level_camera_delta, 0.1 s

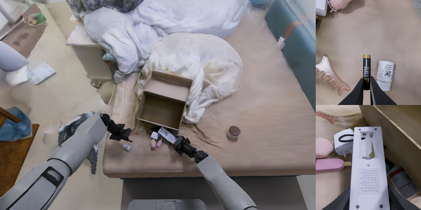R 100 941 340, -66 40 64, 63 -18 76, 45. L -186 910 333, 50 84 -20, -35 -2 -94, 9. Base. Camera 976, 0 84 54, 100 0 0

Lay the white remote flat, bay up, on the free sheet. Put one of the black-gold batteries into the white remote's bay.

R513489482497493498487 L520494495502494504491 B500500500
